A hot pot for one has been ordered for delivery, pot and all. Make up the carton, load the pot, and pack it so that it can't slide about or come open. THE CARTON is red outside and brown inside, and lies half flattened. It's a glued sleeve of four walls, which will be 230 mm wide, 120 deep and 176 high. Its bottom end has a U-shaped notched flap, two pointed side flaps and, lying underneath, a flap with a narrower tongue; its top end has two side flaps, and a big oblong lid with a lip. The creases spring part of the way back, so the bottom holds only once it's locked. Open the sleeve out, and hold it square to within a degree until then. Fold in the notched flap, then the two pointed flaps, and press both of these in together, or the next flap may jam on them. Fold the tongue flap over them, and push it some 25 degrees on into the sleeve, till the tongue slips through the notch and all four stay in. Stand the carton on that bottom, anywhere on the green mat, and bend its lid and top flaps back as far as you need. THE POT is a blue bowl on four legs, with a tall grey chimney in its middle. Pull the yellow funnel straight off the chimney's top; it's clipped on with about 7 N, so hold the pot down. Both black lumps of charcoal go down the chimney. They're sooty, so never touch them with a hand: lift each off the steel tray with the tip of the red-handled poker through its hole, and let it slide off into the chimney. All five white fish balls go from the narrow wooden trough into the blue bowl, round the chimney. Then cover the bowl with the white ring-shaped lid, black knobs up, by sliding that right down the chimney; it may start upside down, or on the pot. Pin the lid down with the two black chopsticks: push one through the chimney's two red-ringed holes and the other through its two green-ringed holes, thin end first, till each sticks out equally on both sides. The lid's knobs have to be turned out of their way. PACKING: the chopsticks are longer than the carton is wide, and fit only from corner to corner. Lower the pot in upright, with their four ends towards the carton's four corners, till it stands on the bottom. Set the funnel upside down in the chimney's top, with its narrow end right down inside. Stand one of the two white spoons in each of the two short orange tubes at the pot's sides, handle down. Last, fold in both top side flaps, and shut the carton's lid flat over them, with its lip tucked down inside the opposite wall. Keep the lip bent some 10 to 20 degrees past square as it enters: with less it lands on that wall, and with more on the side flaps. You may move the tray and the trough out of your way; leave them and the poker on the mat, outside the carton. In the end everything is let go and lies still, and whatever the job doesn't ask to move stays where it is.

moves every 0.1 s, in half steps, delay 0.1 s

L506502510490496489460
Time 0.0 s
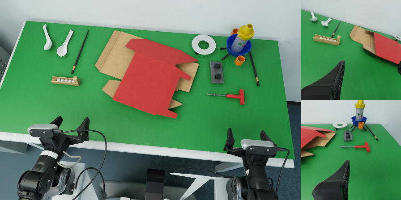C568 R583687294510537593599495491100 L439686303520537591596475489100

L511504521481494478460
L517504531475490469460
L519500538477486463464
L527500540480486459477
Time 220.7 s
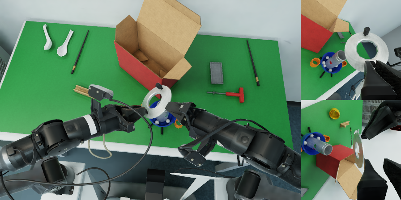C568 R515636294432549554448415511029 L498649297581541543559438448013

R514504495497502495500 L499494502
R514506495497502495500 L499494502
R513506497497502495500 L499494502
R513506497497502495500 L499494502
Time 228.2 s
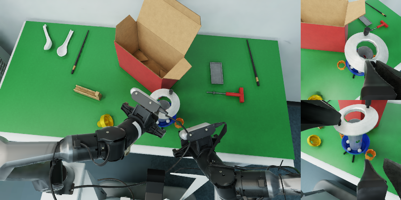C568 R530680291470565570594506534029 L507669304546568558579498439013

R522500512506506491500
R520500511506506491500
R522500512506506491500
R522500512506506491500
R520500510508506492500
R522500512506506491500
R522500512506506491500
R522500512509506490500
R522500512506506491500
R522500512506506491500
R522500512508506492500
R522500512506506491500 L501502498499500504490
R522500512506506491500 L501502498498500506490
R522500512507506489500 L501506496497498510490
R520500511506506491500 L502510494495498511490
R522500512508506492500 L502518494496500509490
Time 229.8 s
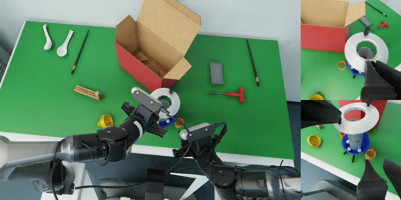C568 R530680291470565570594506534029 L507669304544568558580500440013

R522500512508506492500 L499522496497500505490
R522500512506506491500 L499526496
R522500512506506491500 L499528496
R522500512509506490500 L501532496
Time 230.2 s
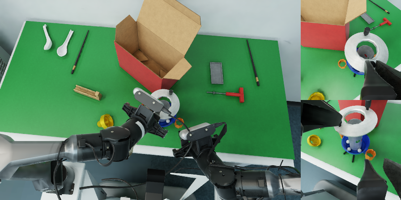C568 R530680291470565570594506534029 L507671304542570558580501440013

R520500511506506491500 L501530496
R522500512506506491500 L501540496
R522500512508506492500 L501548496
R520500511508506492500 L501556496
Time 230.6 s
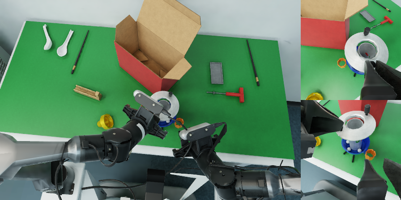C568 R530680291471565570594506534029 L508674304542570558580501440013

R522500512506506491500 L498562499
R522500512507506489500 L501558498
R522500512509506490500 L501556498
R520500511508506492500 L498556499
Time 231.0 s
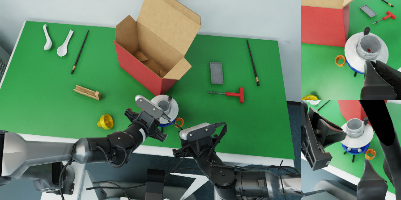C568 R530680291471565570594506534029 L508682304542570558580502440013

R522500512506506491500 L498556499
R522498512507506489500 L498544499
R522500512509506490500 L496534499
R522500512508506492500 L496522499
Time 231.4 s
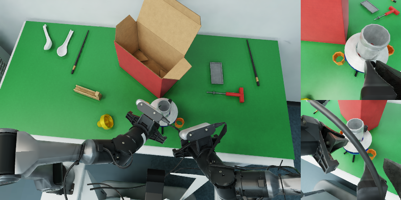C568 R530680291471565570594506534029 L508689304542570558580502440013

R522500512506506491500 L496516499
R522498512506506491500 L494512498498502501514
R522498512509506490500 L494512498498502501510
R520500511508506492500 L494512498499500504507
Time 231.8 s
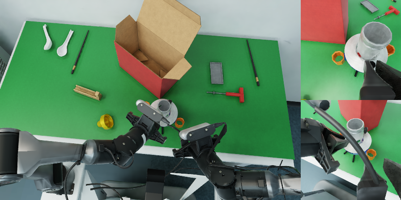C568 R530680291471565570594506534029 L509690304543570557579501439019

R522498512508506492500 L490512499
R522498512506506491500 L489512501
R522500512507506489500 L489512501
R522500512509506490500 L483498493
R520498511508504492500 L479482486
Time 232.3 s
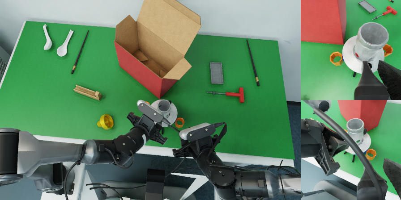C568 R530680291471565570594506534029 L509690304544569557579501438023

R522498512506506491500 L473462478
R522500512506506491500 L468452473
R520500511508506492500 L461442467
R520500511506504491500 L456436462497498503500
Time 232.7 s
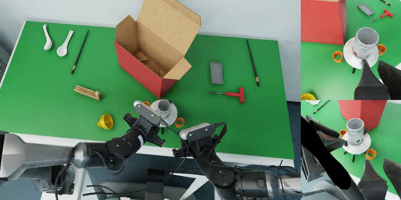C568 R530680291471565570594506534029 L507682300544569558579501439023

R522500512506506491500 L466460472497498505500
R522500512509504490500 L477486484495498505500
R520500511506504491500 L486506492497498505500
R520500511506506491500 L489510495
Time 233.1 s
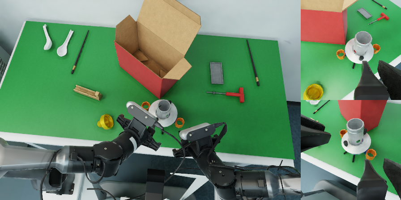C568 R530680291471565570594506534029 L503674296544569558579501439023

R520500511506506491500 L490510497
R520500511506506491500 L490510497
R520498511508506492500 L490510497
R520498511508506492500 L490510497
R520498511506506491500 L490510497
R522500512506506491500 L490510497
R522498512508506492500 L490510497
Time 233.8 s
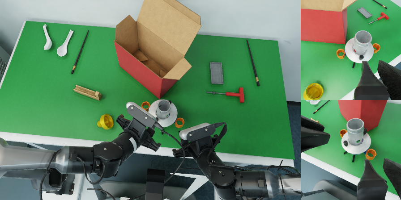C568 R530680291471565570594506534029 L503674296544569558579501439023

R520498511508506492500 L492508498
R520500511506506491500 L494508498
R522498512506506491500 L496506499
R522498512508506492500 L496506499
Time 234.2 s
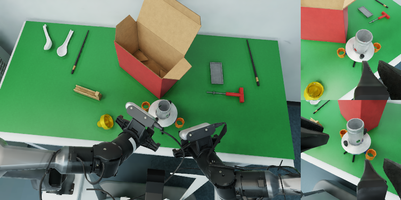C568 R530680291471565570594506534029 L502675296543570557579501439023

R520498511508506492500 L496506499
R520500511506506491500 L496506499
R522498512506506491500 L496506499
R522498512508506492500 L496506499
R520498511508506492500 L498504499
R520500511506506491500
R522498512506506491500
R522498512508506492500
R520498511508506492500
R522500512506506491500
R522498512506506491500 L481508524497496503500
R522498512508506492500 L464514548494492507500
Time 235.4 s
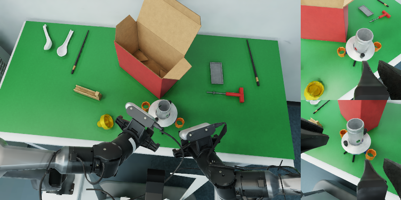C568 R530680291471565570594506534029 L502675296542570557580502439023

R520500511508506492500 L452518566492490508500
R520500511506506491500 L469512546495494503500
R522498512506506491500 L470512544495494503500
R522498512508506492500 L466514551493492502500
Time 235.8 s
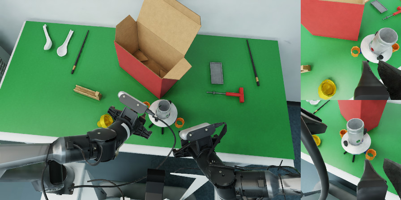C568 R530680291471565570594506534029 L494678305535574557583504445023

R520498511508504492500 L456516563493492502500
R520500511506506491500 L470510544496496501500
R522500512506506491500 L472510544496496501500
R520500511506506491500 L465512553496492501500
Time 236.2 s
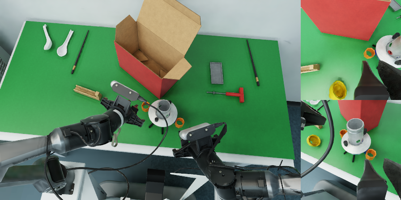C568 R530680291471565570594506534029 L487680314529577557586505449023

R520500511508504492500 L458514565495490503500
R520500511508504492500 L473512547498494501500
R520500511506506491500 L475512549498494501500
R520500511506506491500 L470510558498494499500
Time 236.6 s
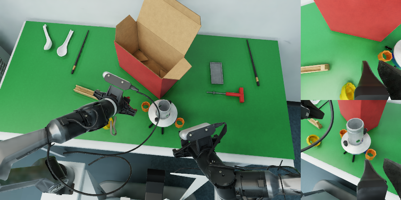C568 R530680291471565570594506534029 L480683322524580556588506454023

R520498511508504492500 L461514570496492499500
R520498511508504492500 L477508550499494498500
R520498511506506491500 L476506552499494498500
R520500511506506491500 L470508560500492500500
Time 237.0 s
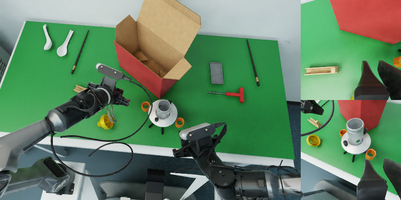C568 R530680291471565570594506534029 L473686330520582554590506458023

R520498511508506492500 L460510574498490499500
R520498511508504492500 L473506555501494498500
R520498511506506491500 L473506557501494498500
R522498512506506491500 L467508564501494498500
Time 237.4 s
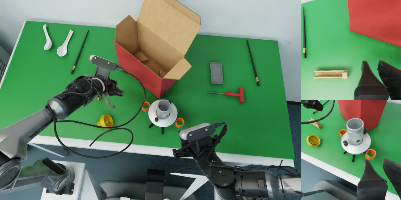C568 R530680291471565570594506534029 L467688338516583553592507462023

R520498511508506492500 L455512575500492500500
R520498511508504492500 L471506556501494498500
R520498511506506491500 L469506556501494498500
R522498512506506491500 L463508563501492498500
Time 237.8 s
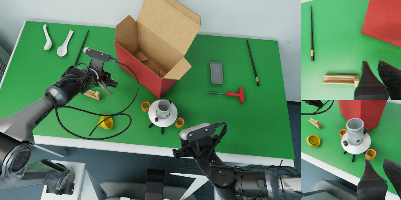C568 R530680291471565570594506534029 L460690346513585552594507465023

R520498511508506492500 L451512574501492498500
R520498511508504492500 L466506557502494499500
R520498511506506491500 L466506557502494499500
R522498512506506491500 L460508564502492499500
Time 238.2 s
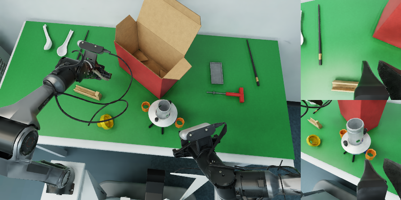C568 R530680291471565570594506534029 L453693355510586550595507469023

R520498511508506492500 L449512575502492499500
R520498511508504492500 L460508556502494499500
R520498511506506491500 L461508554501494496500
R522500512506506491500 L455510560501494496500
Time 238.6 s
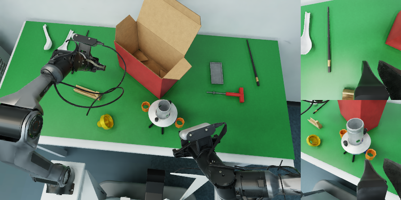C568 R530680291471565570594506534029 L447695364509586550596507472023

R520500511508506492500 L446514571499494498500
R520498511508504492500 L458510551501494498500
R520498511506506491500 L458512549499494498500
R522498512506506491500 L452512556499494496500
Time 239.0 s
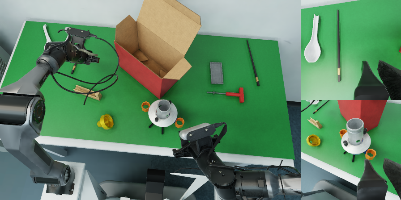C568 R530680291471565570594506534029 L440697372508586550596505474023

R520500511508506492500 L448514563499494496500
R520498511508504492500 L456510548
R520498511506506491500 L465510540
R522498512506506491500 L467508537
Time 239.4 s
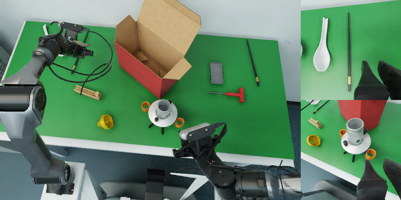C568 R530680291471565570594506534029 L433700379509587549597503477023

R520500511508506492500 L470508535501498498500
R520498511508504492500 L471506532
R520498511506506491500 L474504526501496496500
R522498512506506491500 L479502523
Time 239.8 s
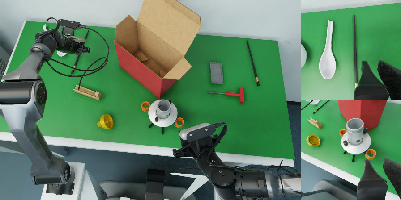C568 R530680291471565570594506534029 L429701385509587548597503477023

R520498511508506492500 L482502522
R520498511508504492500 L482502520
R520500511506506491500 L482502520
R522500512506506491500 L482502520
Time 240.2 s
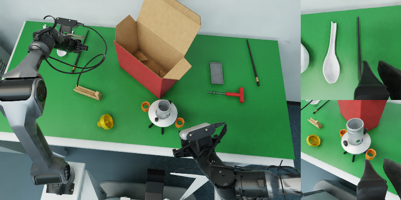C568 R530680291471565570594506534029 L427702387510587548597502477023

R520498511508506492500 L486500515
R520498511508504492500 L489500510
R520498511506506491500 L492498508
R522498512506506491500 L494498509
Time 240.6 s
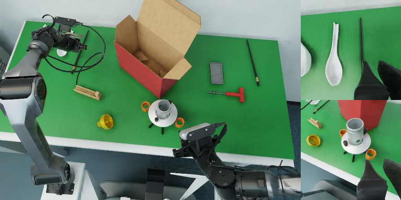C568 R530680291471565570594506534029 L425702388510587548597502477023

R520500511508506492500 L494498507
R520498511508504492500 L494500507
R520498511506506491500 L494498507
R522498512506506491500 L494498507
R520498511508506492500 L494500507
R520498511508504492500 L494498507
R520500511506506491500 L494498507
R522500512506506491500 L494498507
R520500511506506491500 L494498507
R520498511508504492500 L494498507
R520498511508504492500 L494500507
R520500511506506491500 L495500505
R520500511506506491500 L497498503
R520500511506506491500 L499498504
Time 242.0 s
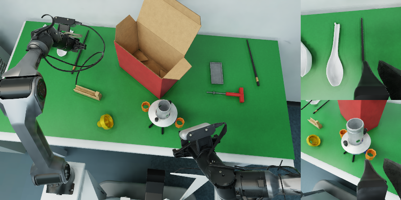C568 R530680291471565570594506534029 L425702389510587548598501478023

R520498511508504492500 L499498504
R520498511508504492500 L499498504
R520498511506506491500 L499498504
R520500511506506491500 L499498504
R520498511508504492500 L499498504
R520498511508504492500
R520498511506506491500
R520500511506506491500
R520500511508506492500
R520498511508504492500 L498526514502498501500
R520498511506506491500 L499550527502496499500
R522498512506506491500 L501570535
R520498511508506492500 L503576536
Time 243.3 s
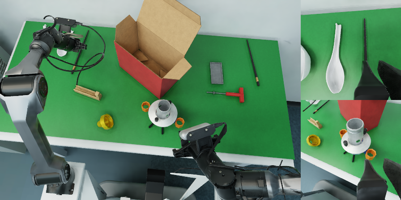C568 R530680291471565570594506534029 L424707391509587549598501480023

R520498511508504492500 L502548525
R520498511506506491500 L502524515502498501500
R522498512506506491500 L506508510
R520498511508506492500 L506500508
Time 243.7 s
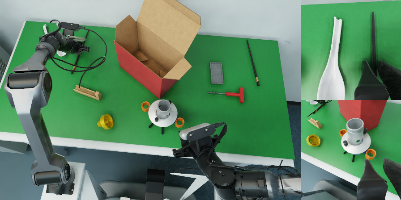C568 R530680291471565570594506534029 L424716395509587549598501481023

R520498511508504492500 L507500504
R520498511506506491500 L506500502500502500478
R522500512506506491500 L506500502499502502478
R520498511508506492500 L506500500499502502492
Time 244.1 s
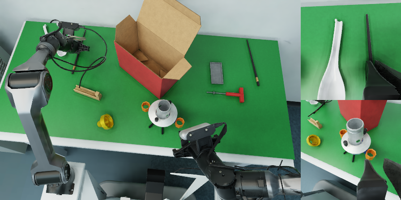C568 R530680291471565570594506534029 L424716396509586550598501482007

R520498511508506492500 L506500500
R520498511506506491500 L507500498
R522498512508506492500 L507500498
R522498512508506492500 L505476497
R520498511506506491500 L505450497
R522498512506506491500 L505430495
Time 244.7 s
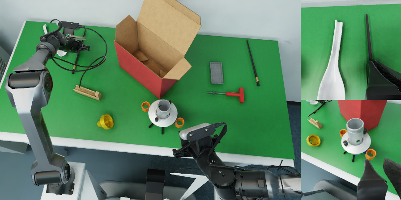C568 R530680291471565570594506534029 L424715396509586550598500482005

R522498512508506492500 L505416495
R520498511508506492500 L505438495
R520500511506506491500 L503464495
R522498512506506491500 L504486493
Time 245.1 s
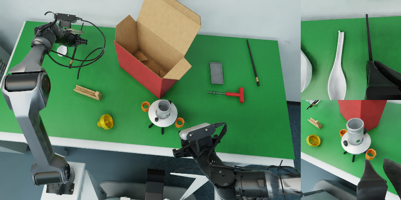C568 R530680291471565570594506534029 L424705396509586550598501482005

R522498512508506492500 L504494493
R520498511508506492500 L503492495
R520498511506506491500 L503492495
R522498512506506491500 L503492495
R522498512508506492500 L503492495
R520498511508506492500 L503492495
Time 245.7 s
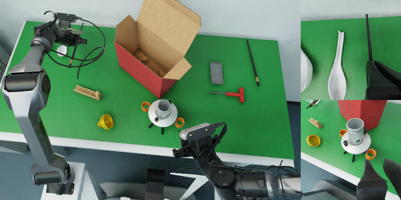C568 R530680291471565570594506534029 L424705396509586550598501482005

R520498511506506491500 L505492497
R522498512506506491500 L505492497
R522498512508506492500 L505492497
R520498511508506492500 L505492497
R520498511506506491500 L505492497
R522498512506506491500 L505492497
R522498512508506492500 L505492497
R520498511508506492500 L503494497
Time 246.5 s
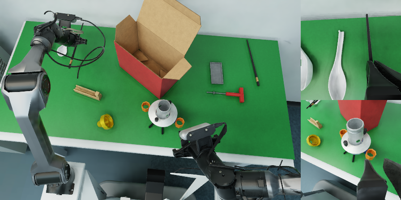C568 R530680291471565570594506534029 L424705396509586549598501481005

R520498511506506491500 L502496499
R522498512506506491500
R522498512508506492500
R520498511508504492500
R520498511506506491500
R522500512506506491500
R520500511508506492500
R520498511508506492500
R520498511506506491500 L515492475493514502496
R522498512508506492500 L528484449486526507496
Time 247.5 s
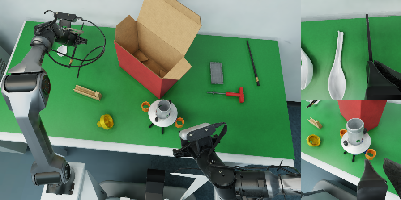C568 R530680291471565570594506534029 L424704395509587549598501481005

R522498512508506492500 L539480430481538509496
R520498511506506491500 L545482423479544509496
R522498512506506491500 L544486419479546509496
R522498512508506492500 L543488416480546507496
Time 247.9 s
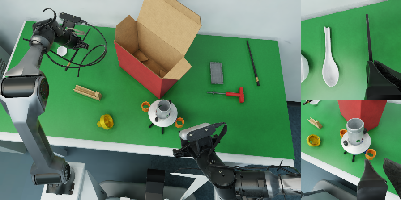C568 R530680291471565570594506534029 L430699386513591539592503462005

R520498511508506492500 L543488414480544505496
R520498511506506491500 L546486413482544504496
R522498512506506491500 L535492437487532501496
R522498512508506492500 L535492437488532497496
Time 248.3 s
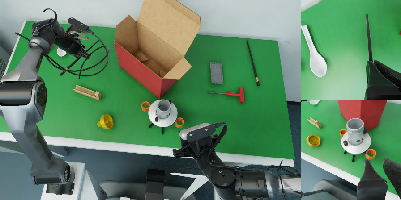C568 R530680291471565570594506534029 L436696373517595527580503441005

R520498511508504492500 L539492432488534497496
R520498511506506491500 L532494440489530495496
R522500512506506491500 L538494436491532494496
R520500511508506492500 L541492430492534492496
